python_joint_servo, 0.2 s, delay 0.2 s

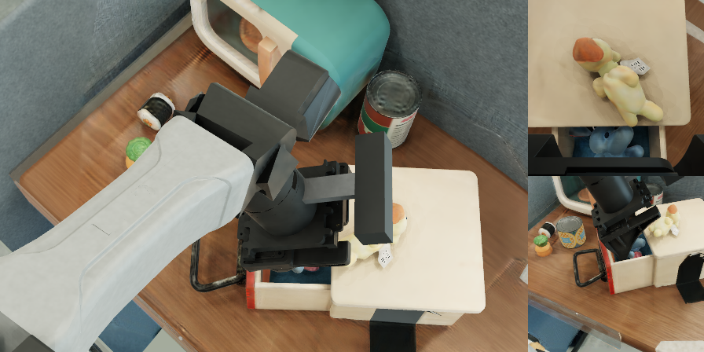R joints 8 88 63 -54 21 57, 286 14 77, 24 -32 -92, -79 -62 1, 42. Camera 97 -135 770, 31 28 -91, 67 -74 0
arm.servo_j([0.137, 1.532, 1.106, -0.937, 0.359, 1.002])
arm.gripper.move(0.042)

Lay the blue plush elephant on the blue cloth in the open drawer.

arm.servo_j([0.137, 1.532, 1.105, -0.936, 0.359, 1.001])
arm.gripper.move(0.059)
